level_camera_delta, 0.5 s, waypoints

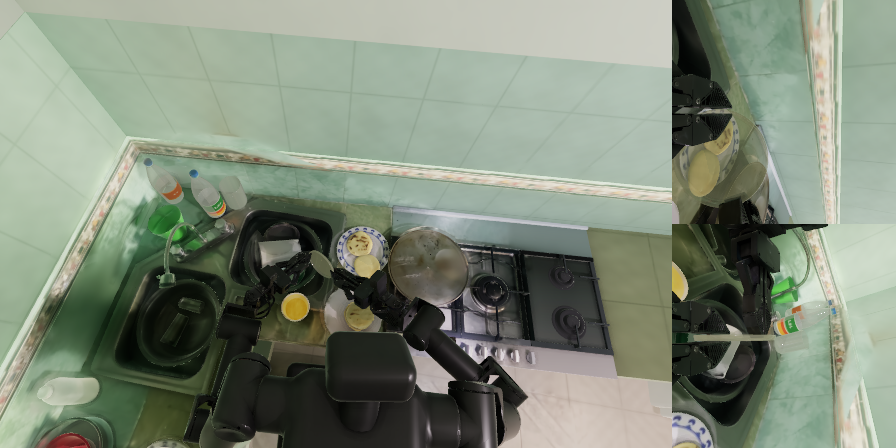R 16 1133 336, -74 34 59, 67 24 70, 7. L -79 1148 404, 67 24 71, 73 0 -69, 5. Camera 1353, 2 91 42, 100 -2 0

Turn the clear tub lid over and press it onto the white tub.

R499501499500500500493 L480489478499503503515
